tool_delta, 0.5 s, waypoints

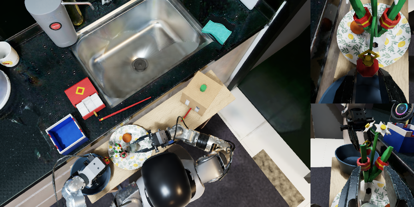R -74 1020 148, -93 -6 -36, -34 -17 92, 30. L -201 1052 91, 48 67 57, 69 11 -72, 27. Camera 1070, 0 95 30, 100 0 0

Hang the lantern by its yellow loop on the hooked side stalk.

R500500500500499500499 L499502511501500502473
